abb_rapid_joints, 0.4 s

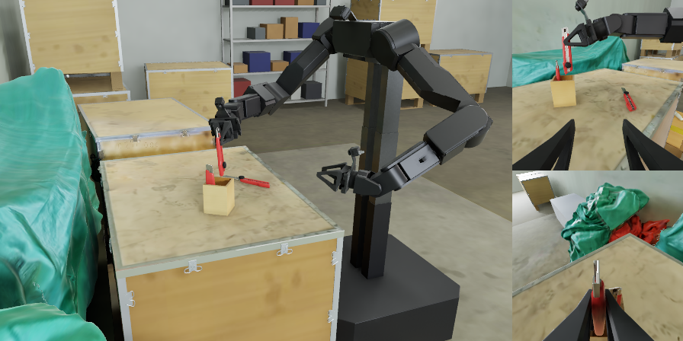R joints -48 2 51 -57 -42 18 23, 696 140 224, 48 81 -34, 84 -54 -10, 13. L joints -19 -50 -16 87 25 -30 43, 402 290 137, 70 -71 8, -71 -70 0, 48. Torso joints 51. Base. Camera 1046 1471 628, -32 -88 -34, -94 34 0
T_ROB_R: MoveAbsJ [-48.2,1.6,51.0,-56.8,-42.3,17.9,22.8], vmax, fine, tool0;
T_ROB_R: g_MoveTo 12.6;
T_ROB_L: MoveAbsJ [-19.2,-50.4,-15.9,87.4,25.4,-29.6,43.1], vmax, fine, tool0;
T_ROB_L: g_MoveTo 48.5;
Set_torso [50.9];
Set_base [0.0,0.0,0.0];

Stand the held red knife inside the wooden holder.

T_ROB_R: MoveAbsJ [-49.7,0.3,51.0,-53.3,-42.1,18.5,21.7], vmax, fine, tool0;
T_ROB_R: g_MoveTo 0.0;
T_ROB_L: g_MoveTo 50.1;
Set_base [-0.1,-0.2,0.0];
